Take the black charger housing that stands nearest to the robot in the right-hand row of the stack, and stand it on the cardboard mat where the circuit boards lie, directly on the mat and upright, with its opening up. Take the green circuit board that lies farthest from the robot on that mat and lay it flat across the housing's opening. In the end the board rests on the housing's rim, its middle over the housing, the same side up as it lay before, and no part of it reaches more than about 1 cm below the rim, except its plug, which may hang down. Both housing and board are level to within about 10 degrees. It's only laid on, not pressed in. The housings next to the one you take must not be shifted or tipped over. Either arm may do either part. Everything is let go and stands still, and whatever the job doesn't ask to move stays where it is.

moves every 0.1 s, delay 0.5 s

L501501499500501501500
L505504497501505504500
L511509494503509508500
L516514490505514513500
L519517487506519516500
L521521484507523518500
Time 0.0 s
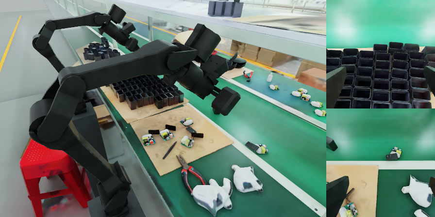C534 R543575371565566537549501413086 L468576503565567536549500413086

L524525479507527520500
L525528475507530521500
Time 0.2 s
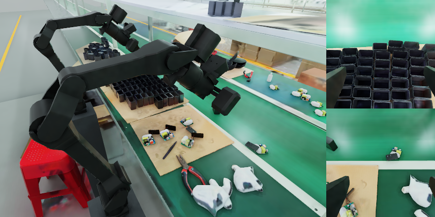C534 R543575371565566537549501413086 L470578502563570534544504410086

L523531473507532521500
L521532471507534521500
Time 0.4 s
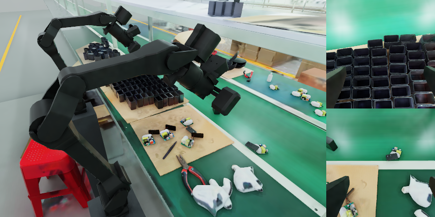C534 R543575371565566537549501413086 L474582500559575529532511406086

L519534469506535521500
L517533468505535520500
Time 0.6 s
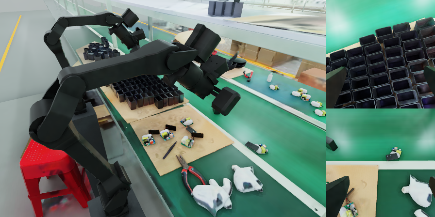C534 R543575371565566537549501413086 L479587496553582522512519403086

L514533468504534519500
L510530469503533517500
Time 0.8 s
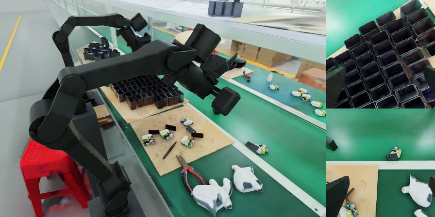C534 R543575371565566537549501413086 L483593490544588515487523404086

L507528472502530515500
L505525475501526513500
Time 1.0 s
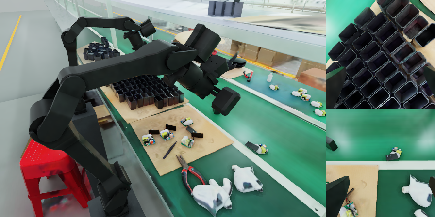C534 R543575371565566537549501413086 L487600484534594509460523411086

L503520479501521510500
L501515485500516508500
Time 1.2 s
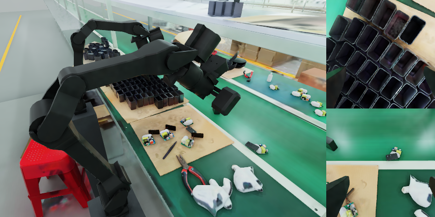C534 R543575371565566537549501413086 L490607477522597505437518424086

L501508491500510505500
L501503497500504502500
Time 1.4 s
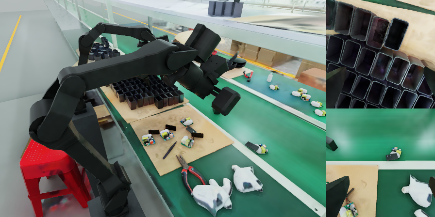C534 R543575371565566537549501413086 L492614470510599502418509444086

hold
hold
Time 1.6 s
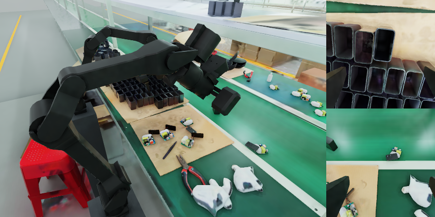C534 R543575371565566537549501413086 L492617467504600501411504454086

hold
hold
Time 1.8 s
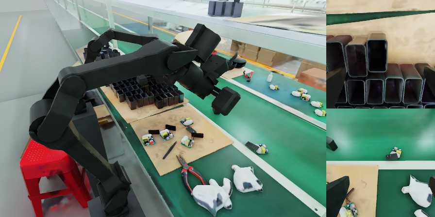C534 R543575371565566537549501413086 L492620465500600501408500461086

L499503500500499500460
L499507500500498500460
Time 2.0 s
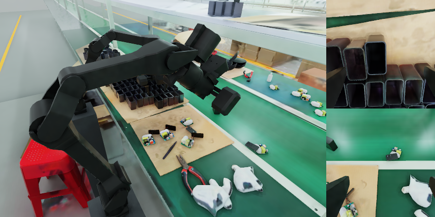C534 R543575371565566537549501413086 L492620465500600501408500462086

L498510500500498500460
L499509500500499499466
L499508500500499499488
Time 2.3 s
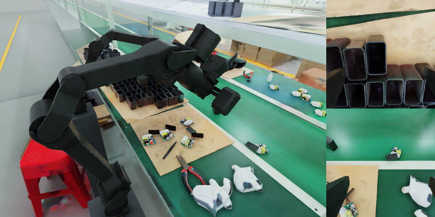C534 R543575371565566537549501413086 L492620465500600501408500462086

L498509500500499500495
L498508501500498500506
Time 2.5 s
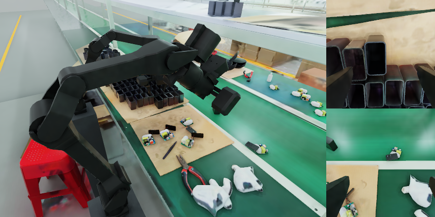C534 R543575371565566537549501413086 L492621465500600501408500461050

L498509500
L499511500
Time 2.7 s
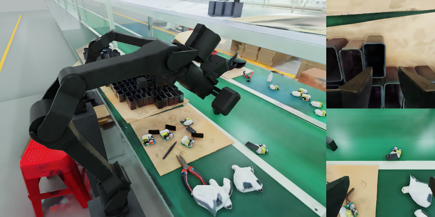C534 R543575371565566537549501413086 L491624464500600501408501460016

L500512500
L500513501
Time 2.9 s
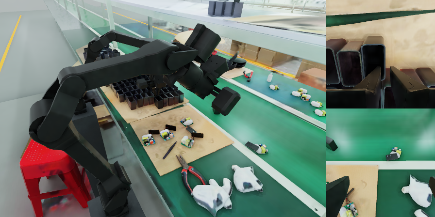C534 R543575371565566537549501413086 L491625464500600501409501459018

L500512501
L500510500
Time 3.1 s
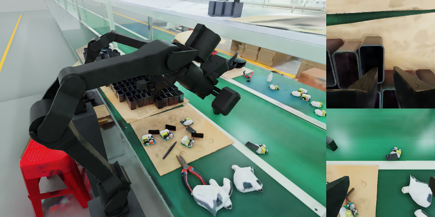C534 R543575371565566537549501413086 L491627465500600501409501458016

L500508500
L501506500
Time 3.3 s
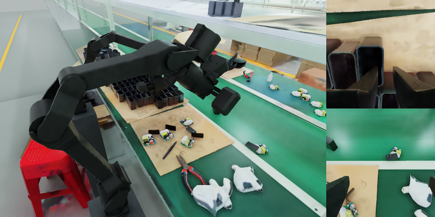C534 R543575371565566537549501413086 L491630465501600501409501458016

L501504500500500500484
L500501500500500500484
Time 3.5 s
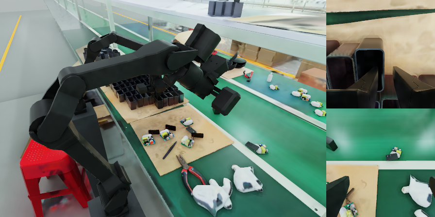C534 R543575371565566537549501413086 L490632465501600501409501458016

hold
hold
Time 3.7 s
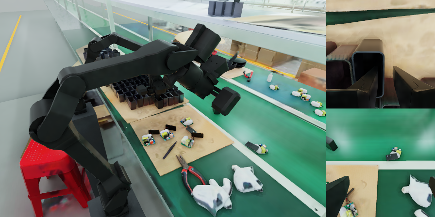C534 R543575371565566537549501413086 L491633465501600501409501458016

hold
hold
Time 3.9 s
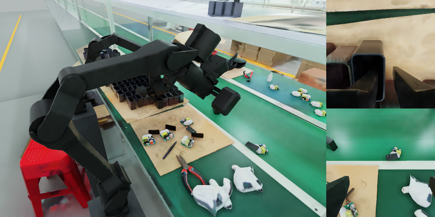C534 R543575371565566537549501413086 L491634465501600501409501458003

L499493496
L499484492
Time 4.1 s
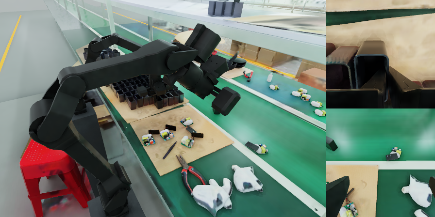C534 R543575371565566537549501413086 L491634465501600501409501458000

L501480488
L502481487
L502489492
L501496497
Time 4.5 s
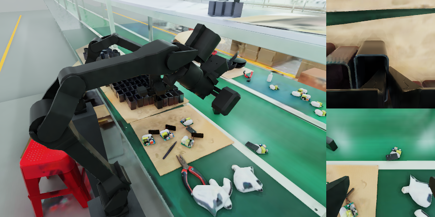C534 R543575371565566537549501413086 L491633464501600501409501458000

hold
hold
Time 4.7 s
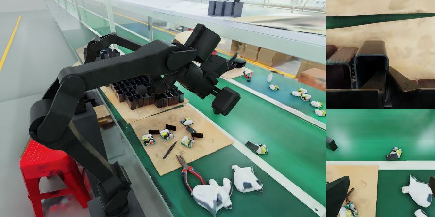C534 R543575371565566537549501413086 L490629462500600501409501458000

hold
L503501495500498500500
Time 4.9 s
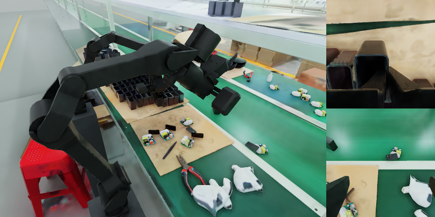C534 R543575371565566537549501413086 L491627459501600501409501458000

L505502489500496500500
L505503486500496500500
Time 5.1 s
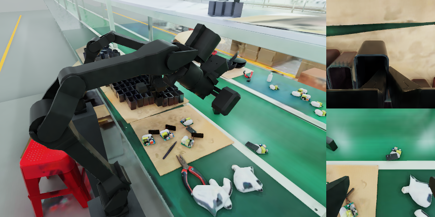C534 R543575371565566537549501413086 L491627460501600501409501458000

L505502487499496500500
L505502487499496500500
L506502486500496500500
L505502485500497500500
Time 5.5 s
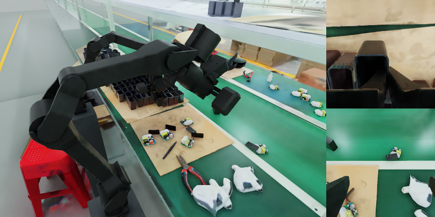C534 R543575371565566537549501413086 L492627458501600501410501456000

L505502486500497500500
L505502487500496500500
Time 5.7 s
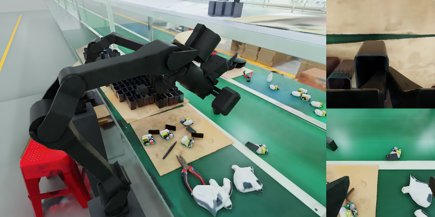C534 R543575371565566537549501413086 L493627455501600501411501454000

L504502492500497500500
L503502491500497500500
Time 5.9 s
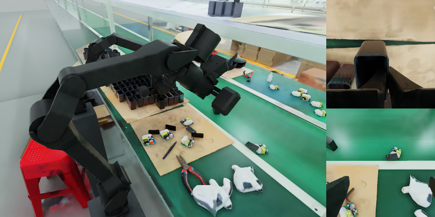C534 R543575371565566537549501413086 L494628452501600500413501451000

L504501490500497500500
L505502488500497501500
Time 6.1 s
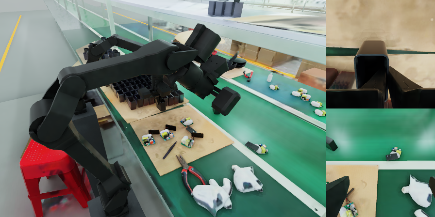C534 R543575371565566537549501413086 L495628449501600500414501450000

L504501490499497500500
L503502491
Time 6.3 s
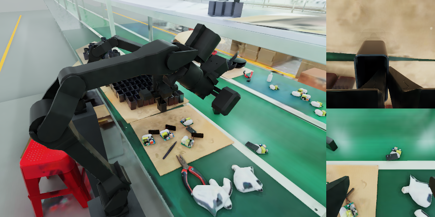C534 R543575371565566537549501413086 L496629447501600500415501447000

L503502492500498500500
L503501492500498500500
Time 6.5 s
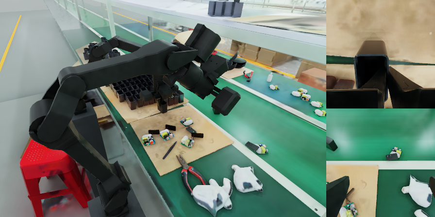C534 R543575371565566537549501413086 L497629445501600501416501445000

L503501493500498500500
L502501495
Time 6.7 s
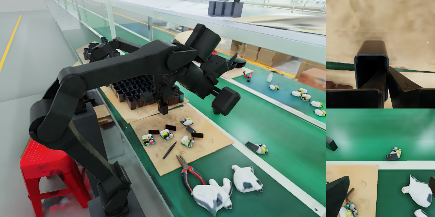C534 R543575371565566537549501413086 L497630443501600501417501443000

L501501497500498500500
L501502496
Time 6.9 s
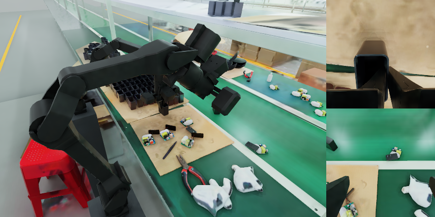C534 R543575371565566537549501413086 L498630441501600500418501443000

L502502495
L502502496500499500500
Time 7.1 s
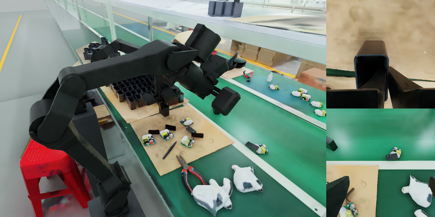C534 R543575371565566537549501413086 L499630440501600500419501442000

L502502496
L501502496500499501500
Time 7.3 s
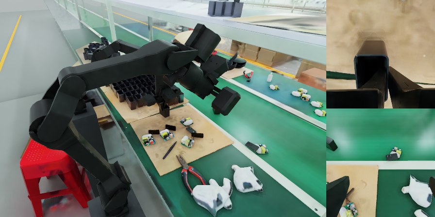C534 R543575371565566537549501413086 L499630440501600500419501441000

L501502496
L501503497
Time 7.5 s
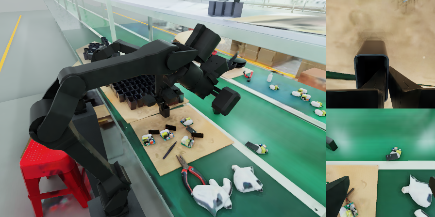C534 R543575371565566537549501413086 L499631439501600500420501440000

L501505499
L500505499
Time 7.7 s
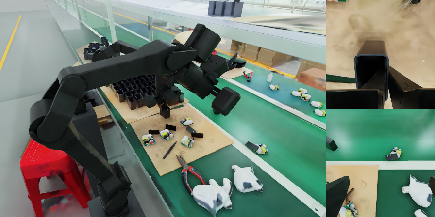C534 R543575371565566537549501413086 L499631438501600500420501440000

L500505500
L500505500
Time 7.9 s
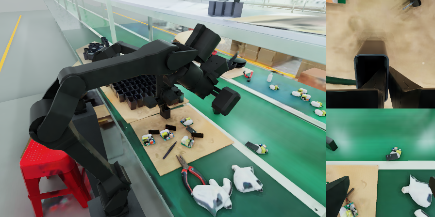C534 R543575371565566537549501413086 L500631437500600501421500439000

L500503500
L500502500
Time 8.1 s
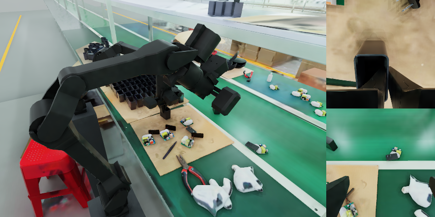C534 R543575371565566537549501413086 L500632437500600501420501439000

hold
hold
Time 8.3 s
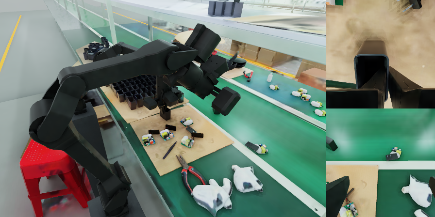C534 R543575371565566537549501413086 L500633437500600501421500439000

hold
L500501500500499500515
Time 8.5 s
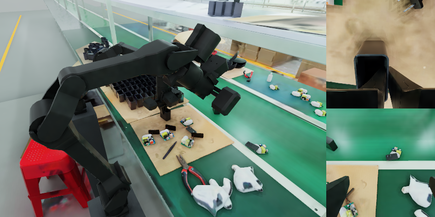C534 R543575371565566537549501413086 L500634437500600501421501439000

L500500500500499500515
L500501500500500500513
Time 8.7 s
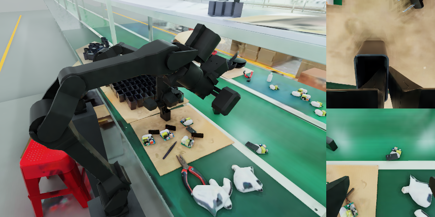C534 R543575371565566537549501413086 L500634437500600501421501439001

hold
hold
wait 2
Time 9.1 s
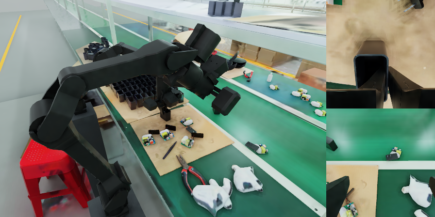C534 R543575371565566537549501413086 L500634437500600501421501439019

L500488500
L499477500
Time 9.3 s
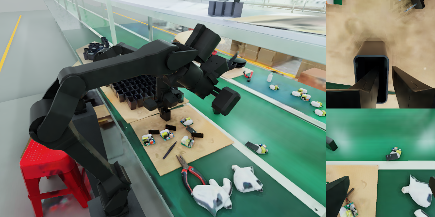C534 R543575371565566537549501413086 L500634437500600501421500439014

L493464509499496497500
L487457519499492494500
L481458529498487492500
L477461534498485491500
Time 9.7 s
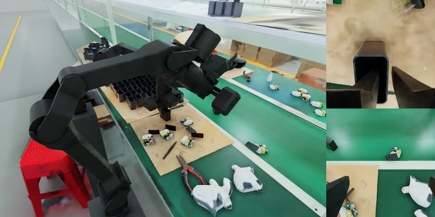C534 R543575371565566537549501413086 L500633437501600500421501439014

L475462536498484490500
L475462536498485489500
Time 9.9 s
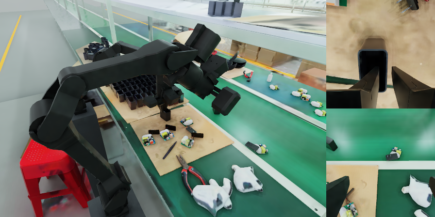C534 R543575371565566537549501413086 L499626437501600500421501438014

L475463535498485490500
L476465534498485490500
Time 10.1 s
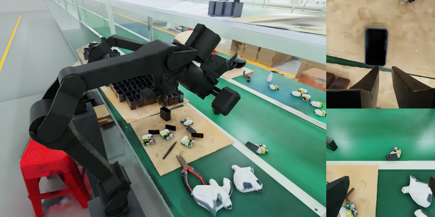C534 R543575371565566537549501413086 L496617443507600500427505431014

L481472527498488492500
L486480519498492494500
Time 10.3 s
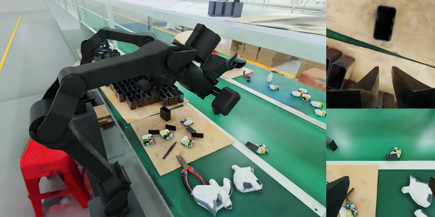C534 R543575371565566537549501413086 L490607452516599500438510422014

L494490508499496498500
L497498502
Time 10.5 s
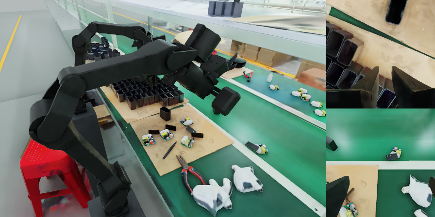C534 R543575371565566537549501413086 L486601458522598500445512417014

hold
hold
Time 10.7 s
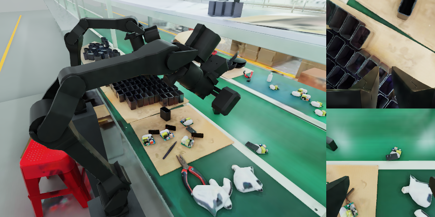C534 R543575371565566537549501413086 L482595464528596501455514412014

hold
hold
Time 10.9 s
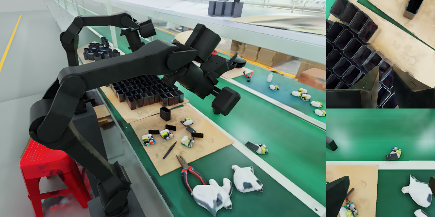C534 R543575371565566537549501413086 L480592466530595501458514411014

hold
R501501502499499500500
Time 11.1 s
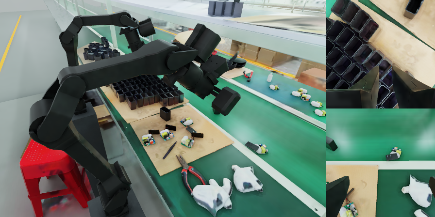C534 R543575371565566537549501413086 L480593466529596501457514411014

R502503508496495501500
R504507516493490502500
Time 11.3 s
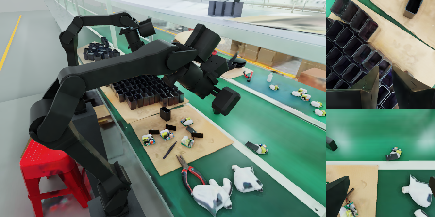C534 R543575371565566537549501413086 L480593466529596501457514411014

R505512525490484503500
R505517532487480503500
R505522538485476504500
R504526543484472504500
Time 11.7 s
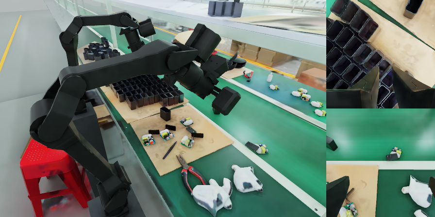C534 R543575372564567537551500414086 L480593466529596501457514411014

R502530547484469504500
R499535549485467504500
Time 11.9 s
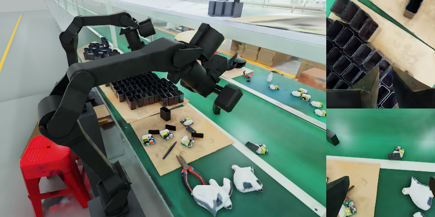C534 R544577376559571539559495420086 L480593466529596501457514411014

R495540549486466505500
R491544548487465505500
